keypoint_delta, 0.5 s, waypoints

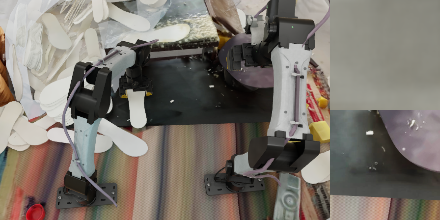R 249 574 502, -3 89 46, 100 -1 10, 94. L -122 857 578, -3 100 -2, 99 3 13, 74. Camera 893, -1 86 51, 100 1 0

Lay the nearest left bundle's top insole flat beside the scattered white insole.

R500500500 L506522501494499493502499506
